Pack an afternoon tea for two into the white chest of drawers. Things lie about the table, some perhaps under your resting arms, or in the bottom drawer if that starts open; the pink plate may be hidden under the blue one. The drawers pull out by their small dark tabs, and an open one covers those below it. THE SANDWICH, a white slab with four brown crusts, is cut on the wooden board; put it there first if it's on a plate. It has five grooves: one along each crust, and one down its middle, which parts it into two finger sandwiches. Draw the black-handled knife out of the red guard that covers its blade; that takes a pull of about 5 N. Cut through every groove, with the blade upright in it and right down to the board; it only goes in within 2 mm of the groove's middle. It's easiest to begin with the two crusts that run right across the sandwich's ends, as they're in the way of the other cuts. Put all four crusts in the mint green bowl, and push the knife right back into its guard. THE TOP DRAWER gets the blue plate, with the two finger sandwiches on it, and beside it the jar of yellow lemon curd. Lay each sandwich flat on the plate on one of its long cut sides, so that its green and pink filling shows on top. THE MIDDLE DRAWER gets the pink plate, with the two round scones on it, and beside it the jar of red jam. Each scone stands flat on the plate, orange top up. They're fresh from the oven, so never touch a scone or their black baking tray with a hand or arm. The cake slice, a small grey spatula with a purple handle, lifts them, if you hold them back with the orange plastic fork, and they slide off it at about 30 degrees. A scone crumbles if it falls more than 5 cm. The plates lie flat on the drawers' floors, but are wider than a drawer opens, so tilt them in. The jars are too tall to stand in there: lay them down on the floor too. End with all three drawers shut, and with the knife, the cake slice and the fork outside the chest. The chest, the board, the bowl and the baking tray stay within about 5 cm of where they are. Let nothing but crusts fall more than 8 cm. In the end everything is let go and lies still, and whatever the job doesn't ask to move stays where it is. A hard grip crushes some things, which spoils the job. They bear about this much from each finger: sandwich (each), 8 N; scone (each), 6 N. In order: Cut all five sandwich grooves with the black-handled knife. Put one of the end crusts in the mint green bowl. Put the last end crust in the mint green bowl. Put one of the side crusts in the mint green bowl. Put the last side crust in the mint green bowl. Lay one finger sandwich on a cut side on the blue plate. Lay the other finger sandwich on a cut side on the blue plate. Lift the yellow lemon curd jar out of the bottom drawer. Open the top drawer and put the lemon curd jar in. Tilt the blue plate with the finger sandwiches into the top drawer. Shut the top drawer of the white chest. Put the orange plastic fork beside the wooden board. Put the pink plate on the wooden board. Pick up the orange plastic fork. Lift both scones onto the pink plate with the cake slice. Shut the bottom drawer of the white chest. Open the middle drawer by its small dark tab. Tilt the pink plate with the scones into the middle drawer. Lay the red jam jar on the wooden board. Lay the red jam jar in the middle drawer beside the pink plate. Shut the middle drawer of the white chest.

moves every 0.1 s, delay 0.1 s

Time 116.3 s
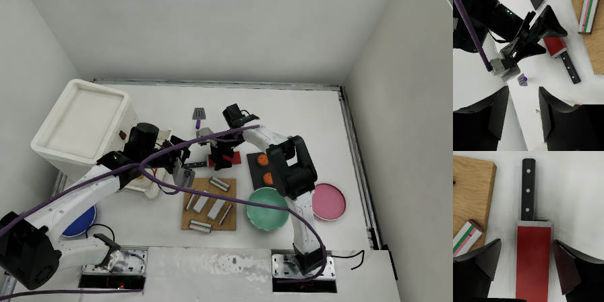C562 R492734364432571484484506599072 L474694351573558536470574440042

R504474509503502502500
R504475509503502502500
R504475510503502502500
R504475510503502503500
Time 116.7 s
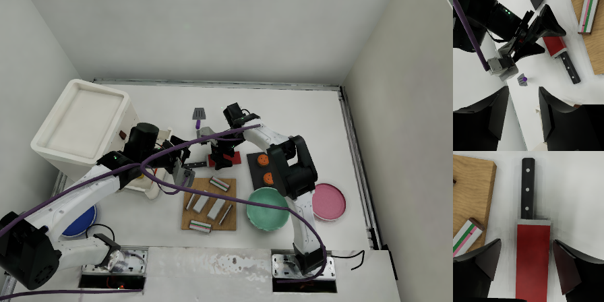C562 R492734364432571484484506598072 L474694351573558536470574440042

R503477509503502503500
R502484506502501502500
R500494501
R498502497
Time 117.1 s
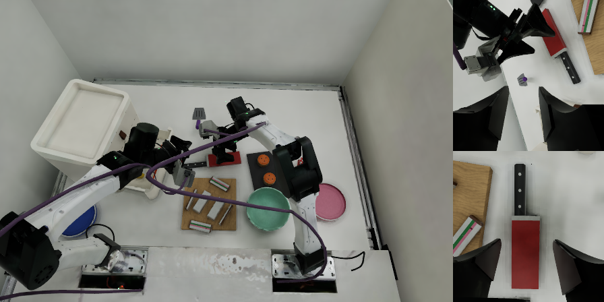C562 R493727368430571489486502599072 L474694351573558536470574440042

R499506496
R498507496
R498506497
R498506497
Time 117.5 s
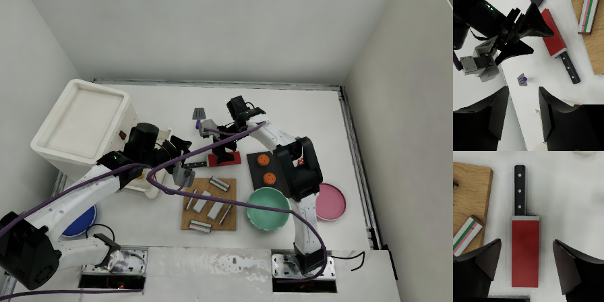C562 R493726368430571489486502599072 L474694351573558535470574440042

R498506498
R499506498
R499506498
R499506498
R499501497499507500500
R500495497500514500500
R503485489501522501494
R504465486505527502494
R503455487510531503491
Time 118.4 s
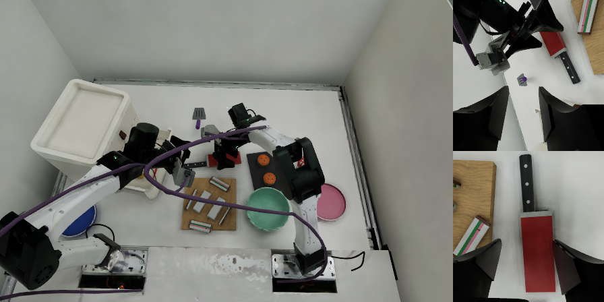C562 R495731363431571489494509599071 L474694351573559535470574440042

R502456489512533503495
R505473486510534502492
R510489483506535500495
R508495493505528500500
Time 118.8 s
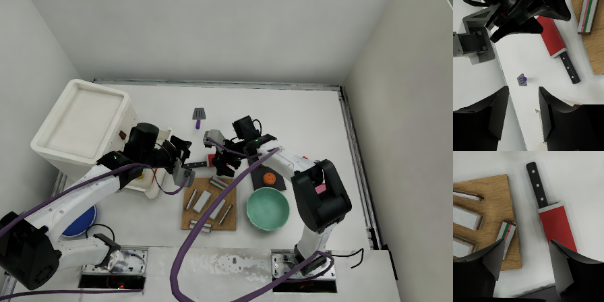C562 R498722351430571511521506598060 L474694351573559535470574440042

R507490497506527501500
R505484501508525502500
R506483496509524502500
R503486496508518502493
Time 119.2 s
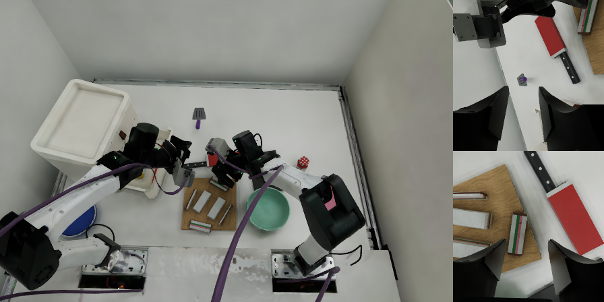C562 R500724345435573522538506592058 L474694351573559535470574440042

R500490501508513502493
R499495504507510501495
R499498504506508501500
R498497503506507501500
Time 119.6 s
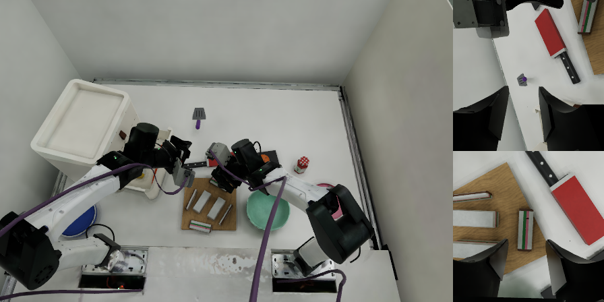C562 R501724340438573529547505588052 L474694351573559535470574440042

R498495504506506501500
R498495503506506501500
R498495503507505501500
R499494505507505502500
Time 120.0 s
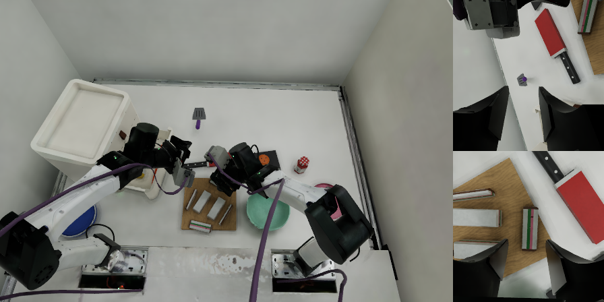C562 R500725338439574529548505588052 L474694351573559535470574440042

R499492507507505502500
R499488510507505502500
R498488511507505502500
R499488511507505502500
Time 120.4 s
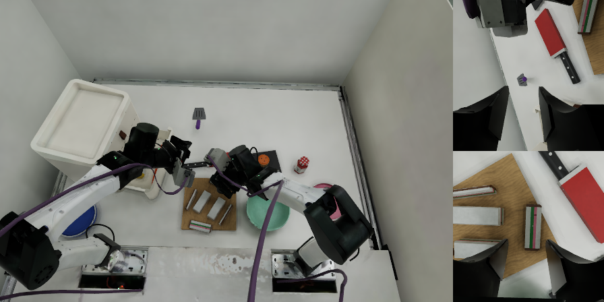C562 R500727337439574529548505588052 L474694351573559535470574440042

R499488511507505502500
R498488509507504502500
R499491506505503502500
R500497503502502501500
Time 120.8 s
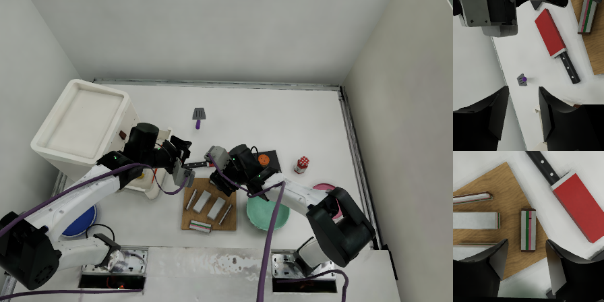C562 R500724339439572534551502586052 L474694351573559535470574440042

R501502501
R501504500
R501504499
R501504499
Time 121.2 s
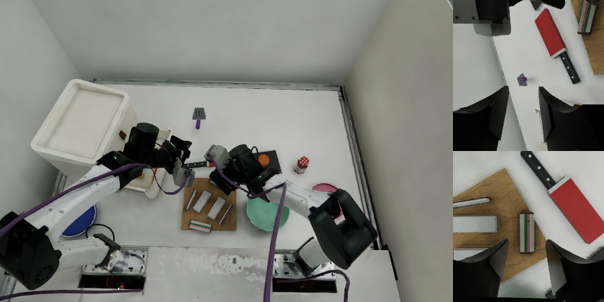C562 R500723340439570536552501586052 L474694351573559535470574440042

R501504499
R501503499
R501503499
R501503499
R501503499
R497512503500500500500
R493519506
R491524508
R491517507
R490510506503500502500
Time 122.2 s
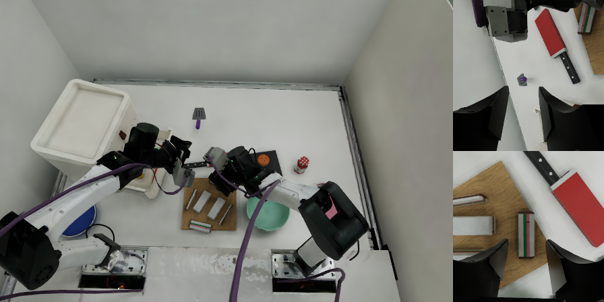C562 R499730340440572535552502585052 L474694351573559535470574440042

R490505505503500503500
R491506503502499502500
R493508502
R494508501
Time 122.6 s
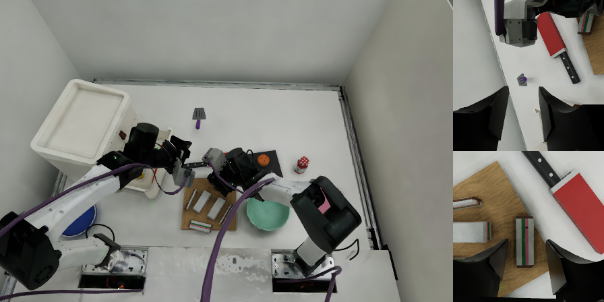C562 R498733342440572536552501585052 L474694351573559535470574440042

R494506501
R495505499
R495505498500499500500
R495503498
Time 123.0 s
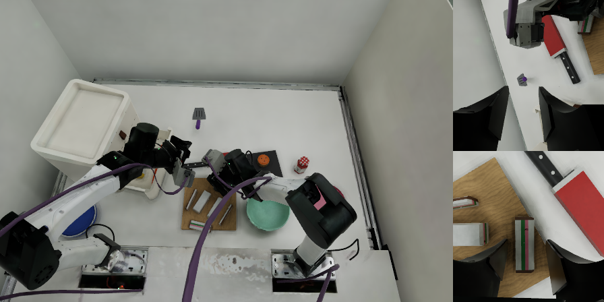C562 R497735342440572535552501586052 L474694351573559535470574440042

R495501499
R496501499
R497501499
R497501499
R496501499
R497501499
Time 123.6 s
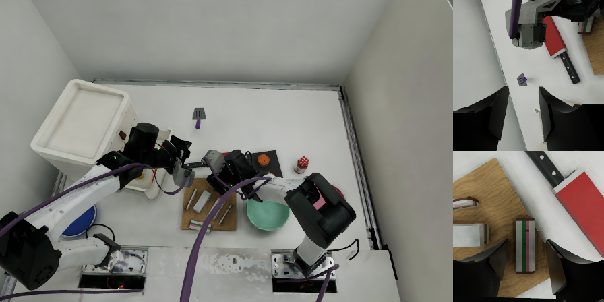C562 R497736342440571536552501586052 L474694351573559535470574440042

R497501499
hold
hold
hold
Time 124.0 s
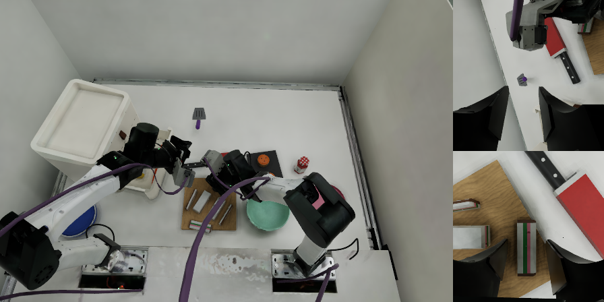C562 R496736342439571536551501586052 L474694351573559535470574440042

hold
R501501499499500500495 L492502500497497499500
R502501499499500500495 L485504499493493498500
R501501499499500500495 L471504501490487497500
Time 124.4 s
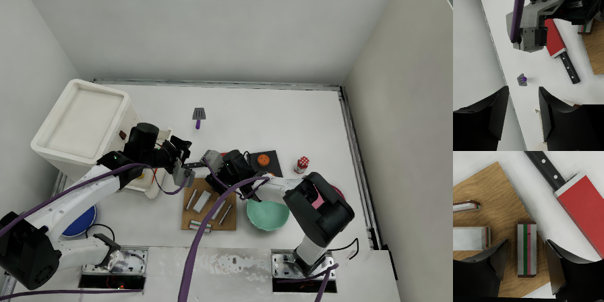C562 R496736342439571536551501586049 L474694352573559536470574440042

R501501498499500500495 L459504502487483496500
R501501498499500500495 L453503503487480495500
R501501498499500500495 L452504502486480494500
R501501498499500500495 L462503502489484495500
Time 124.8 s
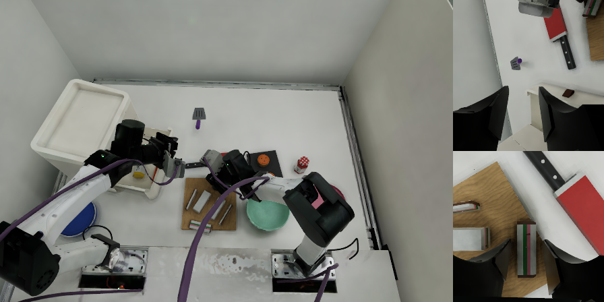C562 R496736342439571536552501586043 L462692355568559544484570430042

R501501498499500500495 L470501503492488496500
R501501498499500500495 L484501500495493497500
R501501498499499500495 L493499498497497497500
R501501498499499500495 L498500496498499498500
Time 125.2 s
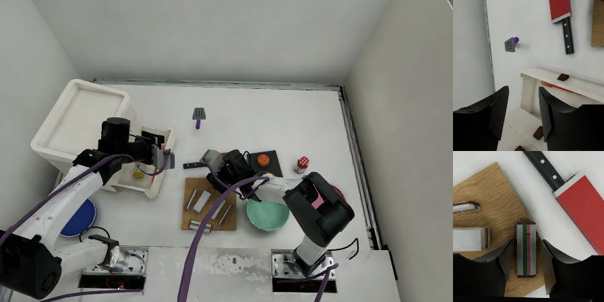C562 R496736342439571536552501586037 L453693357563561549495565424042

R501501498500499500495 L499502495498500498500
R504486495498499499495 L499503496
R506472493497499497495 L499503496
R507469492497500497495 L499503496
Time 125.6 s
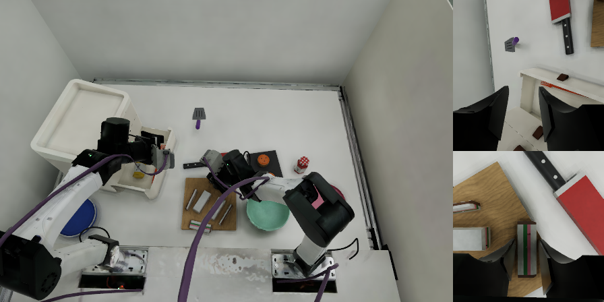C562 R496735341440572534551502586030 L453693356563560549496565424042

R506456496500499499495 L499503496
R503446502503499502495 L499503496
R510443502505498503495 L499503496
R517442501506497504495 L499504496
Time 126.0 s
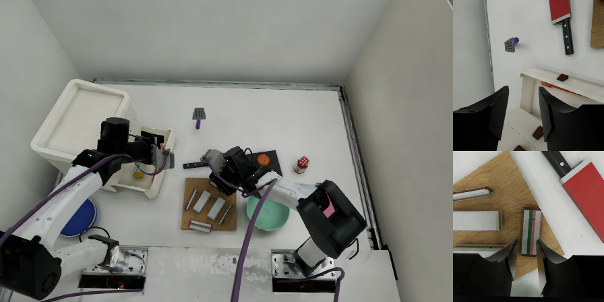C562 R499728337443577529551505586024 L453693356563560548496565424042

R521452500507497503495 L499504497
R528459499507498503495 L499505497
R532465497507498502495 L499506497
R532470496507498502495 L499506498
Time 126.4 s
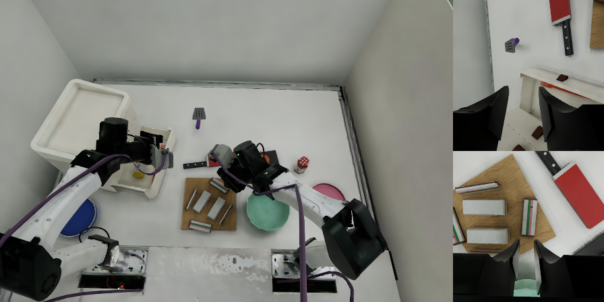C562 R505716335441575530550505586017 L452692356564560548497565424042

R537480490507497502495 L500504499
R539490483506496501500
R537496482505496501500
R535500480505496501500
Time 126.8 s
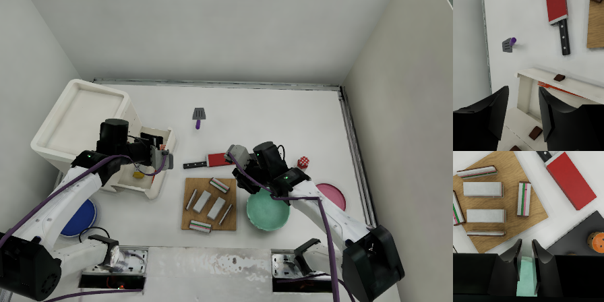C562 R515711332440573532550504586012 L452694355564560547497564423042

R532503479505496501500
R531507477505496501500
R530507476506497502500
R527505478508497503500
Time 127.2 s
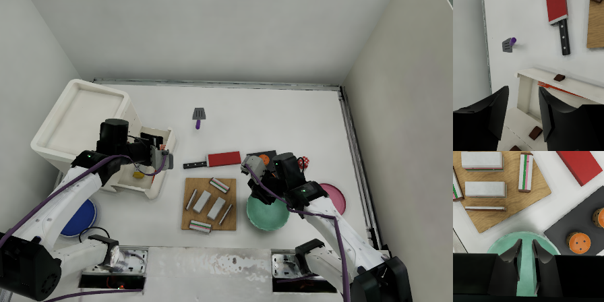C562 R526714325440573532550504586012 L452694355564560547497564423042

R524504481509497503500
R514501488508497502500
R508506494505497501500
R503510497502497500500
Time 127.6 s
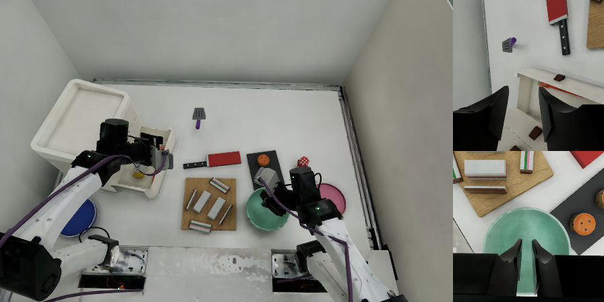C562 R535716318439570536551501586012 L452694355564560547497564423042

R504514499
R504512501
R503509504504499500500
R502506506505500500500
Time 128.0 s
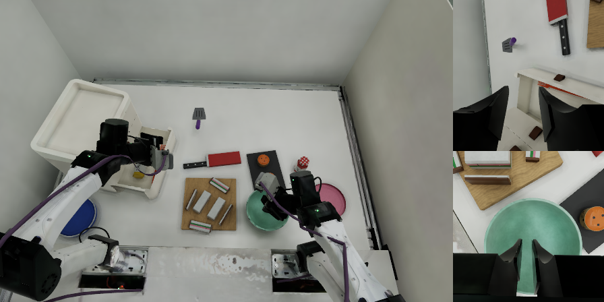C562 R536721314439572532550505586012 L452694355564560547497564423042

R501503508506500501500
R501503509506500501500
R501503510507500501500
R501500511507500501500
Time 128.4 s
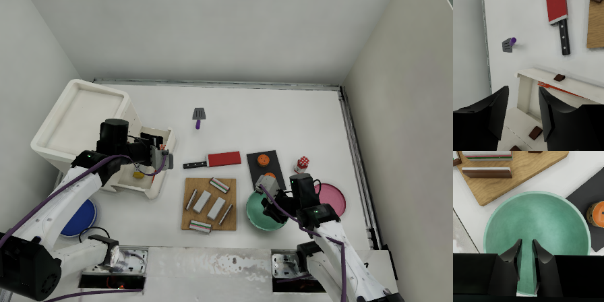C562 R537724313439574530551506586012 L452694355564560547497564423042

R500498512507500501500
R500496512508499501500
R499495512508499501500
R499495512508499501500
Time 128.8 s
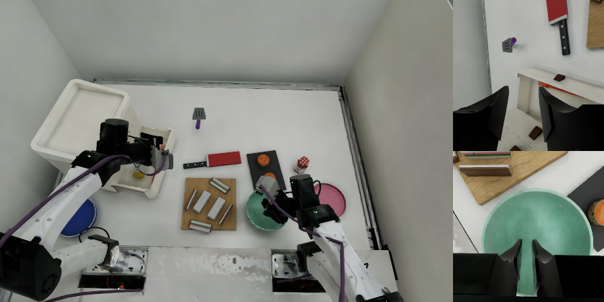C562 R537725313440574530551506586012 L452694355564560547497564423042

R499495512507499501500
R499495510507499501500
R499496507505499501500
R499498504503499501500
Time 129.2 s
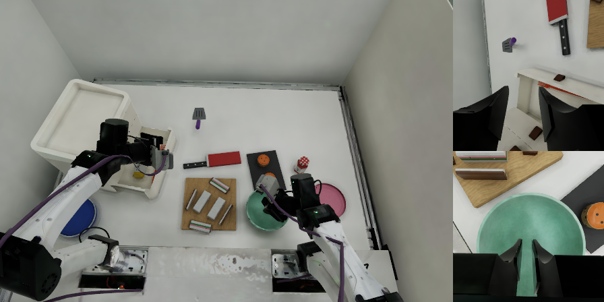C562 R537724315439572534551503586012 L452694355564560547497564423042

R500499502
R500499500
hold
hold
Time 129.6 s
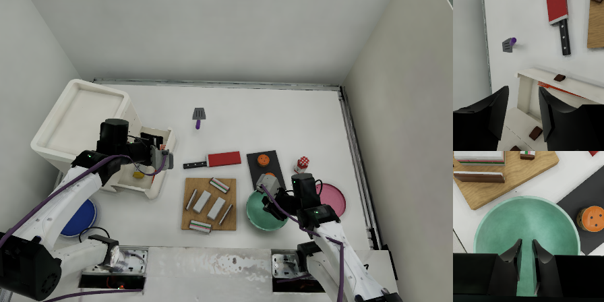C562 R537724316438571535550501586012 L452694356564560548497564423042

R500501498
R500501498
R500501498
R500501498
R500501498
R500501498
R500497499492504495500
R501493500485507491500
R492478513482508486511
R484463528483508483512
